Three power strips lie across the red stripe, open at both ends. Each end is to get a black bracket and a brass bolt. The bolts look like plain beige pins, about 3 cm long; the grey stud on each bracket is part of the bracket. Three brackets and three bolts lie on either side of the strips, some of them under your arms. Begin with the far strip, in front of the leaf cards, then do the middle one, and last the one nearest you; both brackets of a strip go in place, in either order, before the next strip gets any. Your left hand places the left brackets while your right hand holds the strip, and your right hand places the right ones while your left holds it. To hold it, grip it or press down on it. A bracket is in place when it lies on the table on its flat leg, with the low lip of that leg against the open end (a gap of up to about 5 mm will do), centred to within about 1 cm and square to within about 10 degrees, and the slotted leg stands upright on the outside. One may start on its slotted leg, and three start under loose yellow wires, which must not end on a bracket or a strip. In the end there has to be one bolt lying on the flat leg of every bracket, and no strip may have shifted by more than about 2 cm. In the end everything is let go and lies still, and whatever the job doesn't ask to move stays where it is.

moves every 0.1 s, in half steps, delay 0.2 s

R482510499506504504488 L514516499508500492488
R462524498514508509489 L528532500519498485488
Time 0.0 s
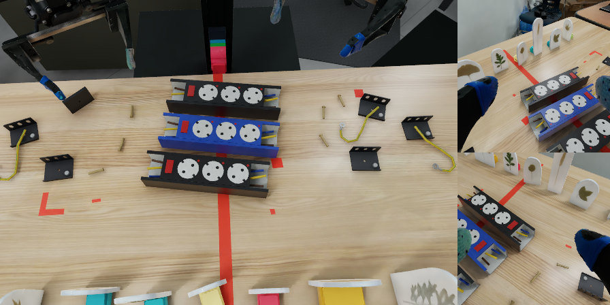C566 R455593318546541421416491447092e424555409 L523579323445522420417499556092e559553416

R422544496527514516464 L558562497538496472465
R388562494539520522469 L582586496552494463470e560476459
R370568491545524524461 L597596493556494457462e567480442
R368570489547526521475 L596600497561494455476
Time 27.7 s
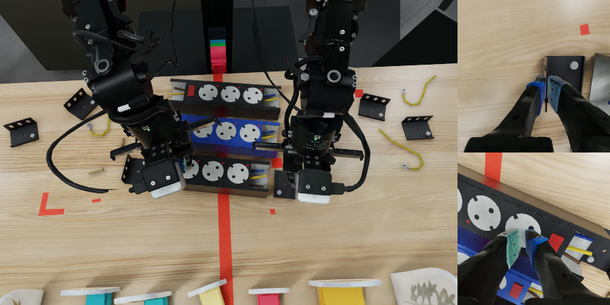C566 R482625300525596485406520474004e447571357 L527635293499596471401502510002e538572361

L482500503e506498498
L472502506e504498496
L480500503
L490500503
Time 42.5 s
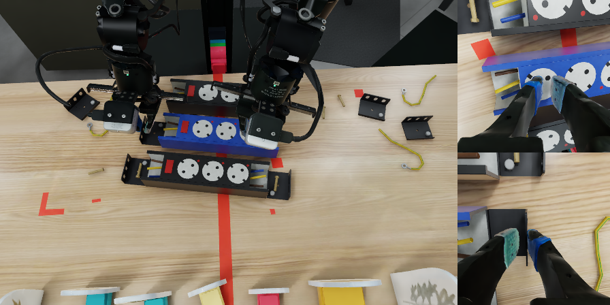C566 R460634321492595469401495511007e447574388 L507627314479596483403482518008e545574372

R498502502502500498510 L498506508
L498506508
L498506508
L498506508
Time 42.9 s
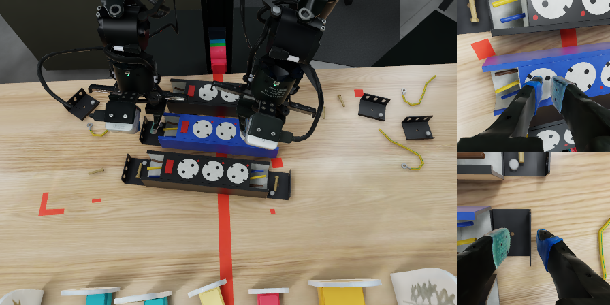C566 R461634321494595469400497509024e445574387 L507627314479596483403482518008e545574372

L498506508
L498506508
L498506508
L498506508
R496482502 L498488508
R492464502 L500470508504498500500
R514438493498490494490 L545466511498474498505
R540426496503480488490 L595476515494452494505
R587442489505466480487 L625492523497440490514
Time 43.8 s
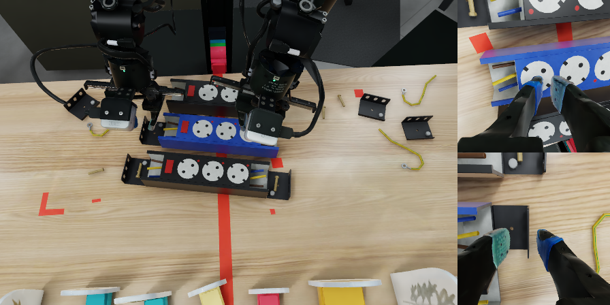C566 R461629322497596473400499507020e444574386 L509622316479596482402481512010e547573374

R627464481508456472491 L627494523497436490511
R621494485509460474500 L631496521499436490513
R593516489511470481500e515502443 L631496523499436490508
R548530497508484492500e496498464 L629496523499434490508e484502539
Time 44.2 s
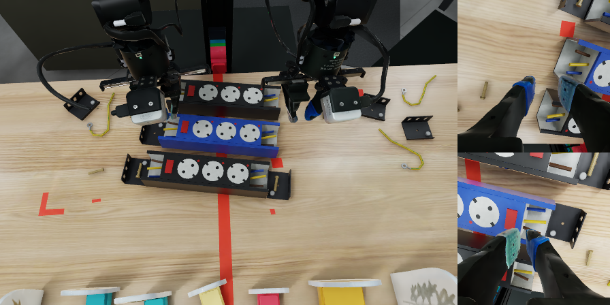C566 R481620320519596480403515481004e445575380 L536621320498597475406490467027e553572385

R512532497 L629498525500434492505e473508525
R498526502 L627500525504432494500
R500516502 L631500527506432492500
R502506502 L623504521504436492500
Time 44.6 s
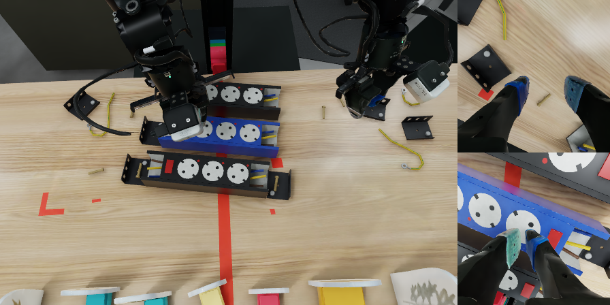C566 R487626319523596485405519475004e446575374 L567621325519596480436497423035e551572388

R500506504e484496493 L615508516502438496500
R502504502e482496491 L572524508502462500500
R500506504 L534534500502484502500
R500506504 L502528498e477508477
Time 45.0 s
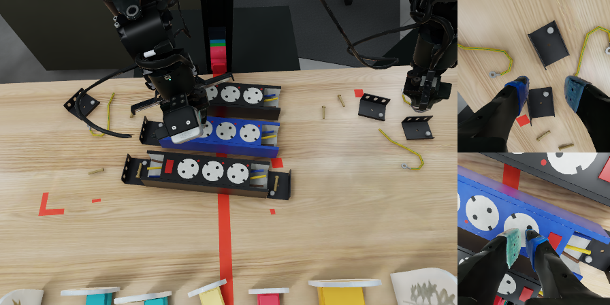C566 R487626319524596484405520474004e445575373 L588622328530595490465502406035e548574384

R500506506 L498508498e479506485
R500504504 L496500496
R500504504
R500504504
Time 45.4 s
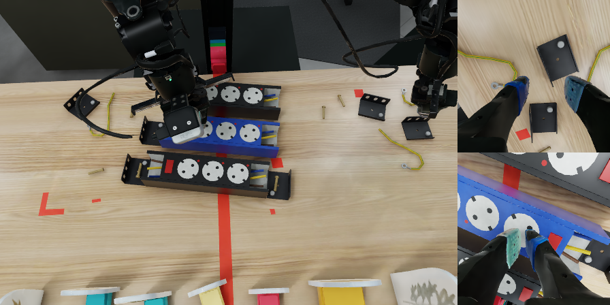C566 R487626319524596484405520474004e444575372 L588625328528596492466502406035e546574380

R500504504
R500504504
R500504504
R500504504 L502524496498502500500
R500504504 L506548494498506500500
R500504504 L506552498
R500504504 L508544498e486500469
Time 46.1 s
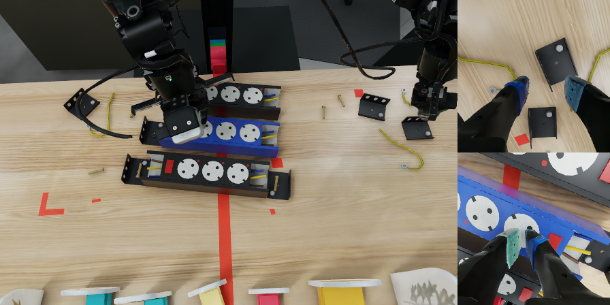C566 R487626319524596484405520474004e444575372 L589631327529595490464501407035e545575378

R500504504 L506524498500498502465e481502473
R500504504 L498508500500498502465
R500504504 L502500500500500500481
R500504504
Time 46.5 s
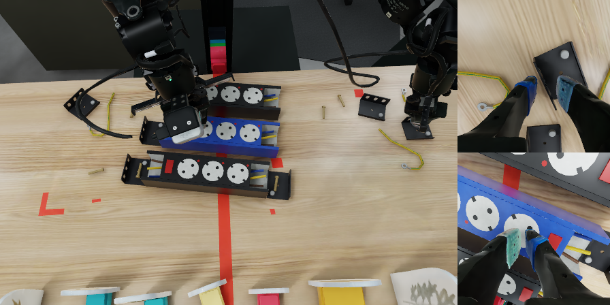C566 R487626319524596484405520474004e444575372 L590635327527596490464501407002e543575375

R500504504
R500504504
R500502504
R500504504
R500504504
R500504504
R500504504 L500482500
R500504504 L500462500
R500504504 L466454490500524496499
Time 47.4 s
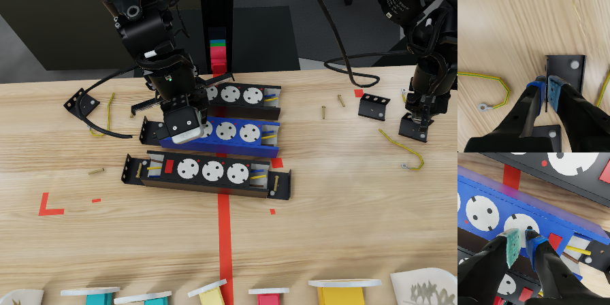C566 R487626319524596484405520474004e444575372 L589634326526596490464500407002e542575376

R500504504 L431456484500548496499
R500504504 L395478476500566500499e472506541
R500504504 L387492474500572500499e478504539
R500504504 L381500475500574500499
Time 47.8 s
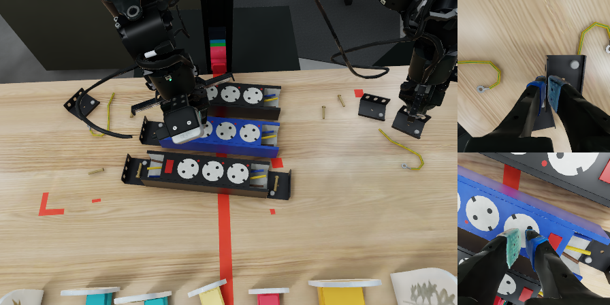C566 R487626319524596484405520474004e444575372 L578626323524595482439501421002e541575381

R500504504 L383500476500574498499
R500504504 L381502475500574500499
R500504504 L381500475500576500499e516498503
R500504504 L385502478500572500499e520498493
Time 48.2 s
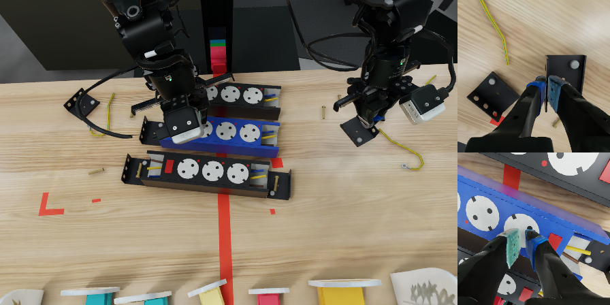C566 R487626319524596484405520474004e444575372 L555626317512596473407501462002e539576385

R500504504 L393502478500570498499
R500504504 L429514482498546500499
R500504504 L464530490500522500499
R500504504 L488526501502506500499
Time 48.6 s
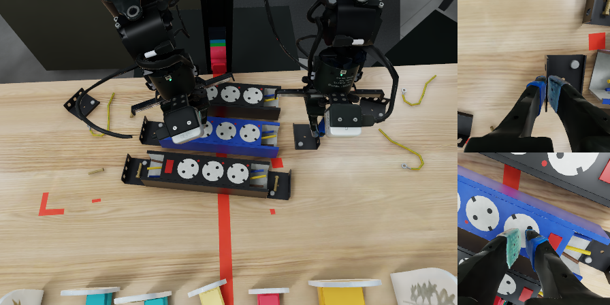C566 R487626319524596484405520474004e444575372 L534628312498595470400501508002e540576383

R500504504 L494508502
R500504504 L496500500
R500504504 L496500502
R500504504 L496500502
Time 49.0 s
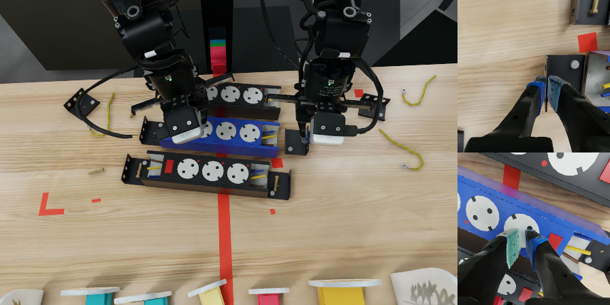C566 R487626319524596484405520474004e444575372 L533630313498596470400501509002e540576382

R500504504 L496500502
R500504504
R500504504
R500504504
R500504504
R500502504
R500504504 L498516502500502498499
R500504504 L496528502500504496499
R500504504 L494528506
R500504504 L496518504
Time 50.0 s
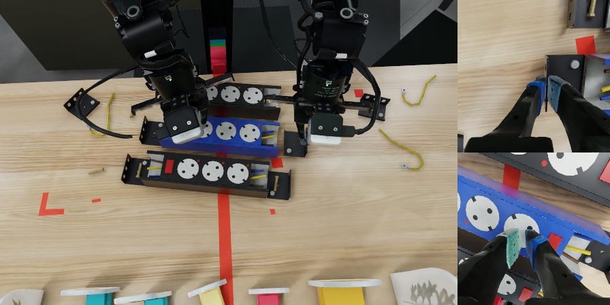C566 R487626319524596484405520474004e444575372 L533633312499595469401502511002e540576383

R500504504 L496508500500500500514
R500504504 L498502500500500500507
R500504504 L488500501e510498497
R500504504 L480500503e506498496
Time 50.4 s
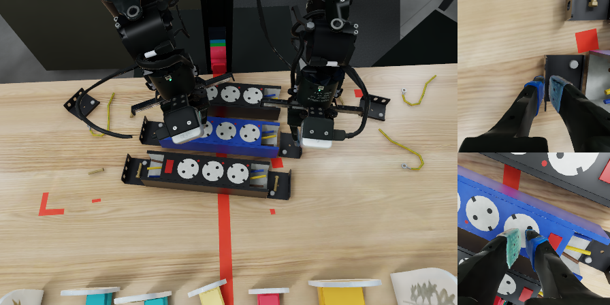C566 R487626319524596484405520474004e444575372 L531635313499595470401502512010e539576382

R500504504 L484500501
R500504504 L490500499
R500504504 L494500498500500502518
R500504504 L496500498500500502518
